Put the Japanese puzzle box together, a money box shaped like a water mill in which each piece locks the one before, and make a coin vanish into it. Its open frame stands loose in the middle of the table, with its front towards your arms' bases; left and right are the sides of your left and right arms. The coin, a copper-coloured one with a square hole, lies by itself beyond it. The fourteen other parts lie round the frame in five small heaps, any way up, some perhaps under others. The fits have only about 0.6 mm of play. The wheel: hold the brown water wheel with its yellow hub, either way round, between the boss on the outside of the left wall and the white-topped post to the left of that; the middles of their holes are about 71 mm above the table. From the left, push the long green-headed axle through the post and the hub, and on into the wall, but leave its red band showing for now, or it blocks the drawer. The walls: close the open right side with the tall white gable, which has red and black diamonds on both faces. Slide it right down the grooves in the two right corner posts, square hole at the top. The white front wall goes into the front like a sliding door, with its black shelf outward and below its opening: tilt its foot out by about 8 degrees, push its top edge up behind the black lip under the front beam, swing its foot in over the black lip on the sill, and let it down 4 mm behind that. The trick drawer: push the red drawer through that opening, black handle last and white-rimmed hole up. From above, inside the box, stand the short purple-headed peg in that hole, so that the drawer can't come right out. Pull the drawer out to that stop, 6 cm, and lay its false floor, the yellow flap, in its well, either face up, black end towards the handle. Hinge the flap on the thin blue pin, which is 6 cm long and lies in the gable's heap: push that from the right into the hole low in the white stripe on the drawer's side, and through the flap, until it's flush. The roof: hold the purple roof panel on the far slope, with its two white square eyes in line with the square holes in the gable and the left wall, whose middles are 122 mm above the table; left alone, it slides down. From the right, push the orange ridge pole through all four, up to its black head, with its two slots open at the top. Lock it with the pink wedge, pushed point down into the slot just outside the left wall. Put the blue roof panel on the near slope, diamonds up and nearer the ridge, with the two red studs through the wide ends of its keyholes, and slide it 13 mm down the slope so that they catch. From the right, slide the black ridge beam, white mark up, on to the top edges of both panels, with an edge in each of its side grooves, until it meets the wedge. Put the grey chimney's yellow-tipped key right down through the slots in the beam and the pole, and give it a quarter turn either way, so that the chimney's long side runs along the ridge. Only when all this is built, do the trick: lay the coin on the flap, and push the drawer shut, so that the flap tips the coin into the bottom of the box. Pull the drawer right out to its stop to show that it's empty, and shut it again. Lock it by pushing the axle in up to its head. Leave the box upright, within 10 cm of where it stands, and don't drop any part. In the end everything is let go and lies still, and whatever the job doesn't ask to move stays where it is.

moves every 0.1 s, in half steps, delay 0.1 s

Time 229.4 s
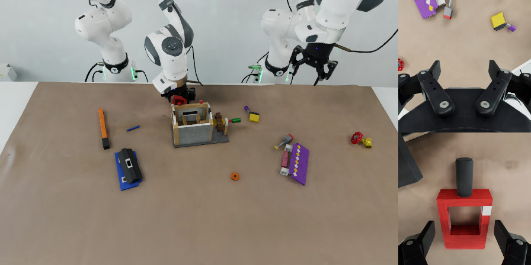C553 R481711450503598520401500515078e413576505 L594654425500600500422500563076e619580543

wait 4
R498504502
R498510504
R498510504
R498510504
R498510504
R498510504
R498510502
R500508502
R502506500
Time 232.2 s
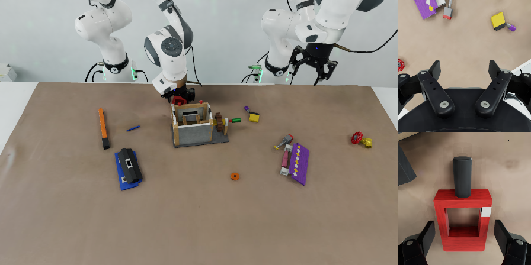C553 R481713451503598520401500515078e413576504 L594654425500600500422500563076e619580542

R500510502
R500506502
hold
hold
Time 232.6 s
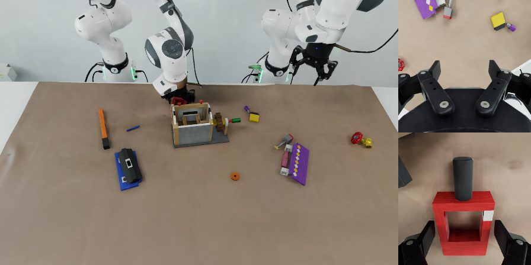C553 R481714451503598520401500515078e414577504 L594654425500600500422500563076e619580542

R500500502500498500460
R500500502500498500460
R500500502500498500460
R498500502500498500460
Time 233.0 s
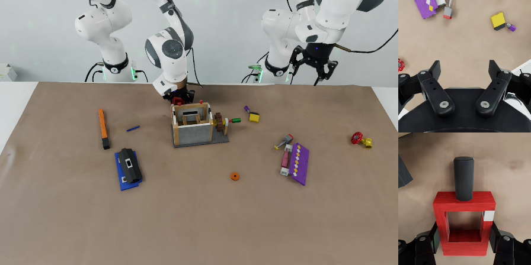C553 R481714451503598520401500514061e414577504 L594654425500600500422500563076e619580542

R498500502500500500460
R498500502500500502460
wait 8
R498488500 L480480500500504508500
R498474500 L460460495502510516500
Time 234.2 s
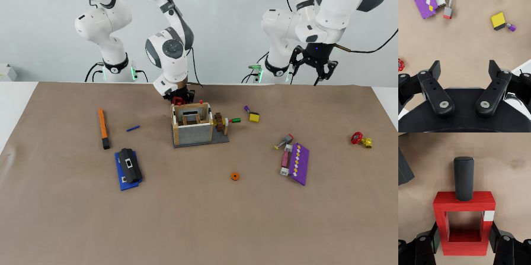C553 R482714451503598520401500514061e414577504 L594654425500600500423500563076e619580542

R498450500500500500490 L428432493502516528500
R498424498 L404414488503520536500
R502388494500494492490 L384412484503522540500
R502362490500488484490 L374416480503524542500
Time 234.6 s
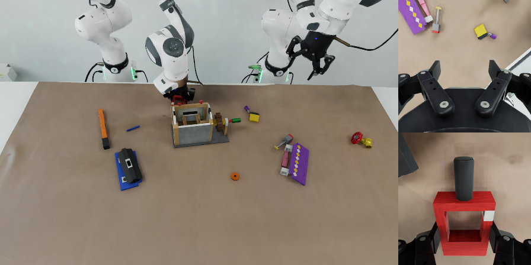C553 R482710452502598522401499513061e412576507 L582642425482598500430487570076e620580541

R502356488498484478490 L382438476503520536500
R500360488500482472490 L392456474504518530500
R502370490500482470490 L400470472504516526500
R502402494502486476490 L426482475504512518500
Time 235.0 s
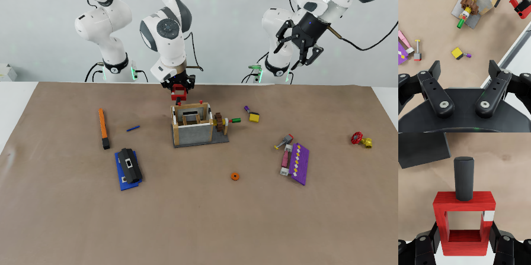C553 R483691451510597522401509505061e404574514 L565632424463593503441474577076e622579537

R506406492502484474490 L424486473502512518500
R510404490502482472490 L418486471500512522500
R514392486503478468490 L406484469498512526500
R510408488500484474490 L424492471498508518500
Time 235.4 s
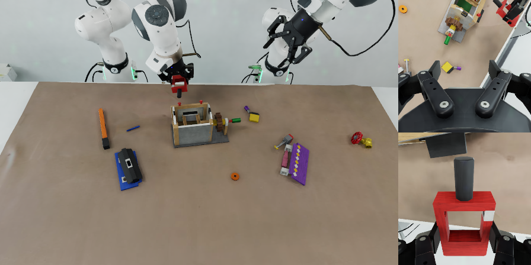C553 R484680450518595524402519497060e399574518 L554628422452587505450468581076e622578534

R512404488500482472490 L422496471498510520460
R514402490498480470490 L412496471498510524460
R518396488499478466490 L404496471498512526460
R520392484497478462490 L398504468496512528476
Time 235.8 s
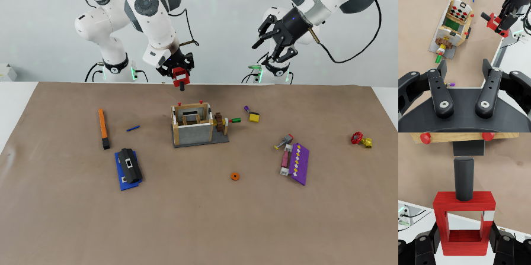C553 R486669448527593525406531488060e396574520 L543626421441580506460464584042e621578530

R522390484497476460490 L394510468494514530492
R520402486497478464490 L406514471496512528500
R524400482495474460490 L408522473494512530500
R528398480491472456490 L408528475494510532500
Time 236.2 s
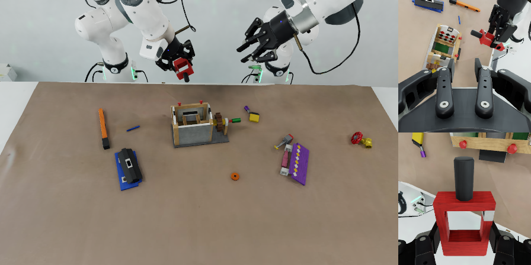C553 R489657445539588527414545477060e393574521 L529624418428569509473461588035e619577525

R532398475489470452490 L432528479496506522500
R532400473487470448490 L458530487498502512500
R534410471485472448490 L478524492
R534420471483472448490 L488518494
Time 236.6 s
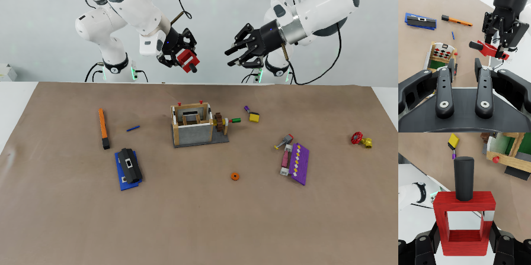C553 R494645441555579529431562463060e392574520 L522626416422562509480461590035e618577521

R536432469481474448490 L490516494
R539442465479476448490 L490516496
R541454459477478448490 L490516496
R543466453475480450490 L492514498
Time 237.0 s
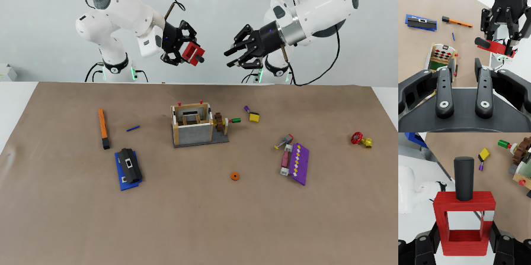C553 R499638439569566531453573449060e391574518 L521627416422562509479461590035e618577521

R543480451473482450490 L496510496
R543490451473484450490 L498504496
R541500451471488450490
R539508453469490450490
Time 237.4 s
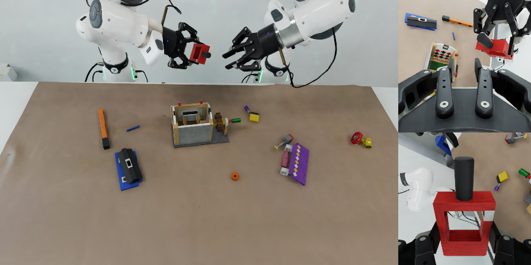C553 R504636434580551531478575437060e393574514 L520628416422562509479460589035e618577520

R535516457469492450490
R531522460467494449490
R527530462467496451490
R523534464467496451490
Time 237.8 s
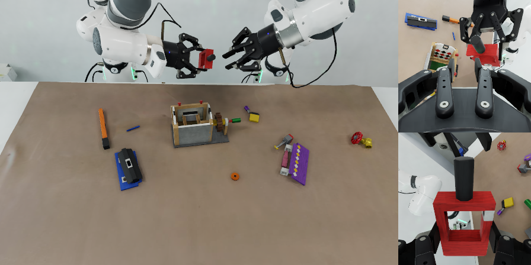C553 R510641429589534529498567426060e398575509 L520628416422562509479460589035e618577520

R518538470467498453490
R514536472469498456490
R510530474475500462490
R508522478478502470490
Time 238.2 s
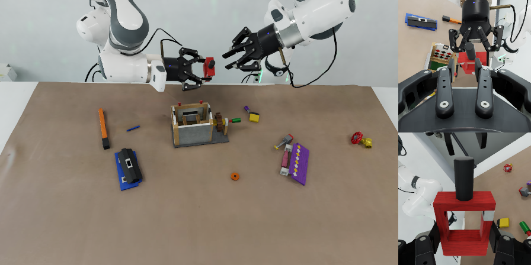C553 R512648427594519528513555417060e404575503 L520628415422562509479461589035e618577520

R506514478482504474490
R502506482484504478490
R500502482486504480490
R498502482486504480490
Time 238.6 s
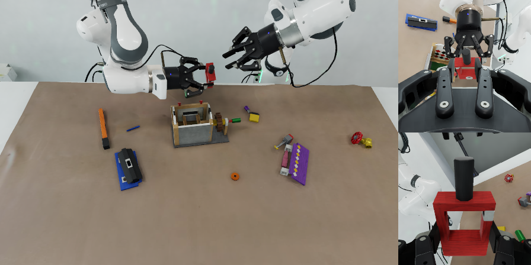C553 R514652427595514527517549414060e408576500 L520628415422562509479461590035e618577520

R498502482486504480490
R498504482488504480490
R496500482490504484490
R496496482492504488490
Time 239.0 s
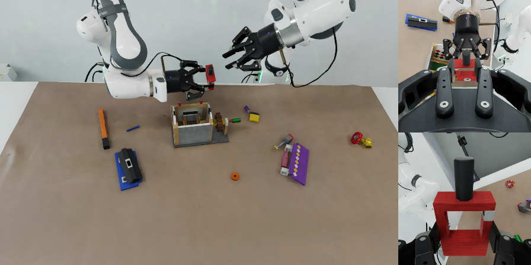C553 R514655427596508527521543412060e410577498 L520628415422562509479461590035e617577520

R494490482494506490490
R494484482494506492490
R494482482496506492490
R494484482496506492490
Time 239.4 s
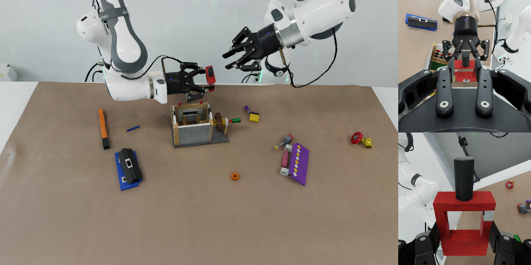C553 R514655426596508526520542412060e411578497 L520628415422562509479461590035e617577520

R494486486496504492490
R494490490498502494490
R496494494
hold
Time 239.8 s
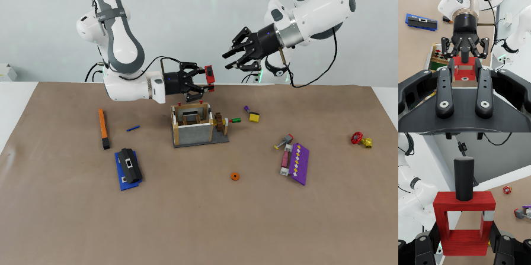C553 R513653424597505524520540411060e411578497 L520628415422562509479461590035e617577520

hold
hold
hold
hold
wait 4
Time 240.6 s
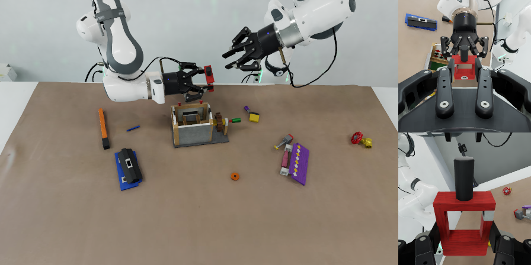C553 R513653424597505524520541411060e411578497 L520628415422562509479461590035e617577520

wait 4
L492508502
L484514502
L476520504
L468522503
L462524505498502500500
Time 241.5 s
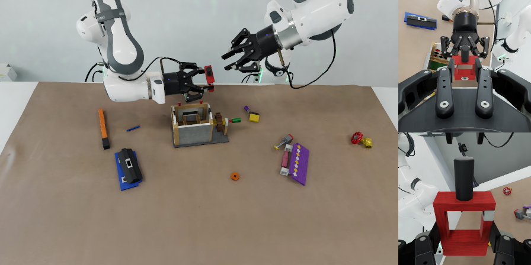C553 R513653425597505524520541411060e411578497 L519630416422562510479459589035e616576519

L460524503
L460524503
L464520501
L470518502
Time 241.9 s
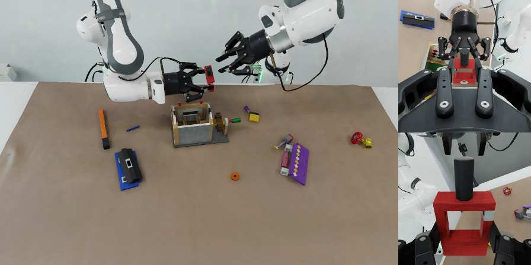C553 R513653424597505524520541411060e411578497 L514633416423562511480459589035e614576518

L478512502
L480512502
L480512504
L476512504
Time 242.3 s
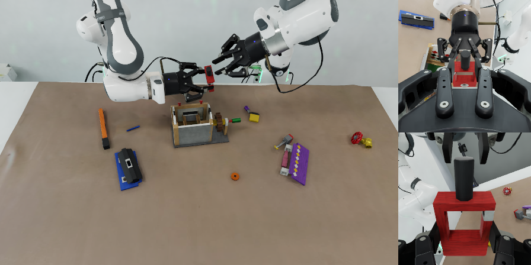C553 R513653424597505524520541411060e411578497 L512634416423563511480459589035e613576517

L476514506
L480512506
L486510504
L490506504
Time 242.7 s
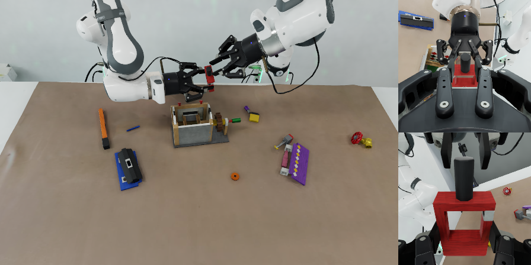C553 R513653424597504524520541411060e411578497 L511635416423563511480459589035e612576516

L492504504
L492504504
L492504504
L494506506
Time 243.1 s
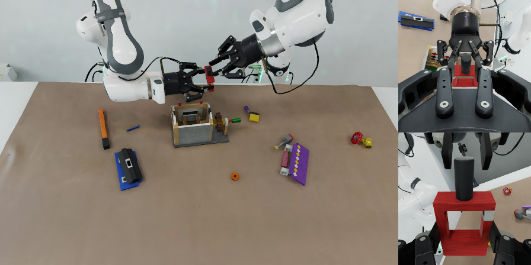C553 R513653424597504524520541411060e411578497 L510635415423562510480460589035e612576516

L496504508
L500502508
L502498506
L504496506
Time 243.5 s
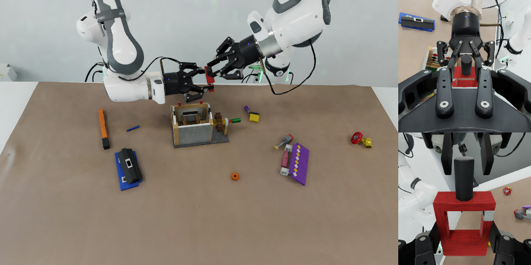C553 R513653424597505524520541411060e411578497 L509637416423563510480461590035e612576516

L504494506
L504494506
L502494504
L502496504
hold
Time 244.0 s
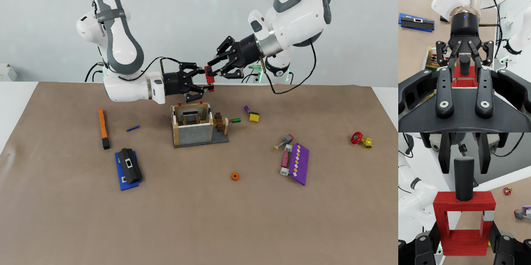C553 R514653424597505524520541411060e411578497 L509636416422562510480461590035e612576516

hold
hold
L496504498
L492508500
L492508500
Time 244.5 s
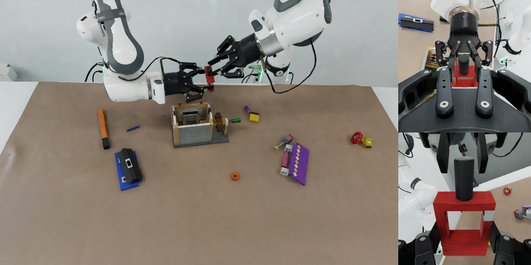C553 R514653424597505524520541411060e411578497 L509636417422562510480461590035e613576517

L492506498
L494504498
L496502496
L496502496
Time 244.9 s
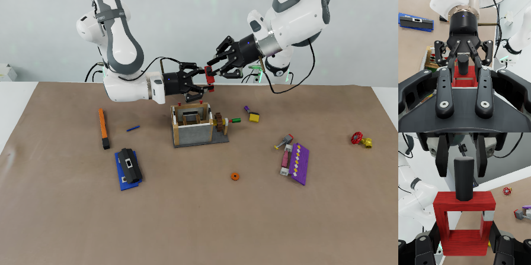C553 R514653424597505524520541411060e411578497 L509637417422562510480461590035e613576517

L496502496
L496502496
L496502496
L498502496
L498502496
L498502496
L498502496
L498502496
L498502496
L498500496
L498500496
L498498496
L500496496
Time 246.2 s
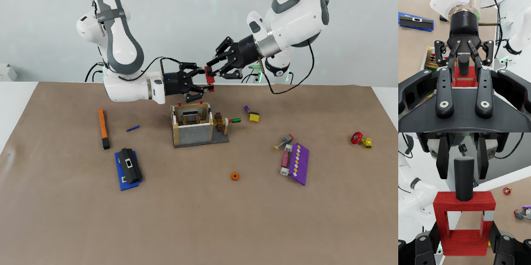C553 R514653424597505524520541411060e411578497 L509637417422562510480461590035e612576516

L500496496
L500496498
hold
hold
L498504500
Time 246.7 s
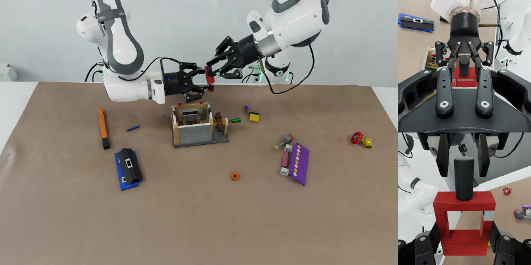C553 R514653424597505524520541411060e411578497 L508637416422562509480461590035e612576516

L496506502
L492508502
L490508502
L492504502
L496502500
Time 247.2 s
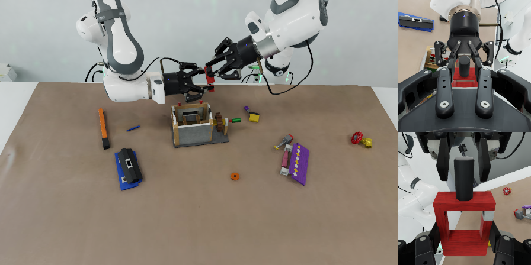C553 R514653424597505524520541411060e411578497 L507638417422562510480460590035e611576516

hold
hold
L498500500498500500465
L498500500500500500465
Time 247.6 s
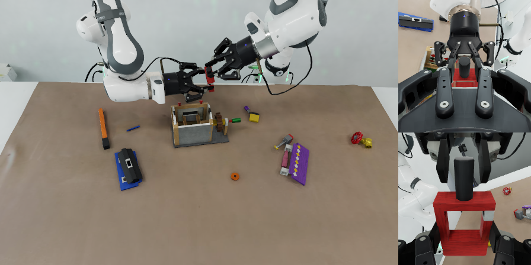C553 R514653424597505524520541411060e411578497 L507638417422562510480461590034e611576516

L500500500500500500466
L500500500500500500483
L500500500500500500483
L500500500500500500483
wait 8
R500500502500500500516
